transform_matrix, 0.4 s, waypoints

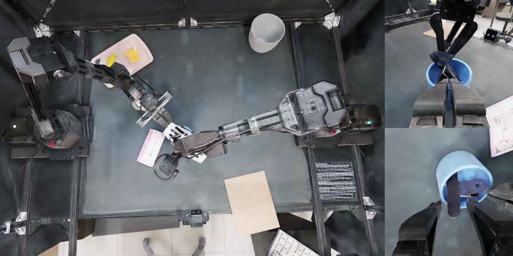R -50 18 75, 23 -1 -97, 66 74 15, 33. L -13 69 66, -69 -67 -29, -70 72 0, 0. Camera -175 12 897, 19 -1 -98, -4 -100 0
right matrix: -0.717 0.657 0.232 -0.050 0.674 0.739 -0.008 0.018 -0.176 0.150 -0.973 0.075; gripper: 0.033
left matrix: -0.209 -0.695 -0.688 -0.013 -0.200 0.719 -0.666 0.069 0.957 -0.002 -0.289 0.066; gripper: 0.000

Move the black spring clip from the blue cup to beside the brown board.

right matrix: -0.711 0.662 0.237 -0.048 0.677 0.736 -0.022 0.014 -0.189 0.144 -0.971 0.072; gripper: 0.034
left matrix: -0.218 -0.694 -0.686 -0.013 -0.214 0.720 -0.661 0.069 0.952 0.002 -0.305 0.062
